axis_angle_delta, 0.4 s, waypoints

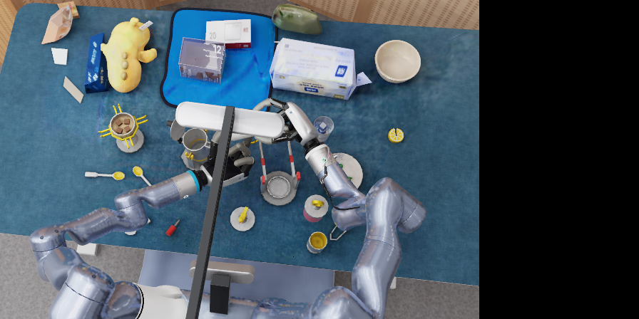R 462 -35 185, -18 98 7, 98 17 11, 55, tips -19 91 127, -31 139 139, -27 82 75, -44 82 67, -61 88 57. L 447 17 155, 97 5 24, 20 -76 -63, 71, tips 39 80 128, 56 145 137, 54 83 87, 90 89 99, 80 91 59. Camera -82 -48 1505, 32 3 -95, 11 -99 0

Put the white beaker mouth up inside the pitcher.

right position: 0.0 0.0 0.0; gripper: 0.8; thumb: 0.0 0.0 0.0
left position: -5.0 0.3 1.0; rotation: -0.49 0.27 -0.83 0.1; gripper: 8.0; thumb: 0.0 0.0 0.0; index: 0.0 0.0 0.0
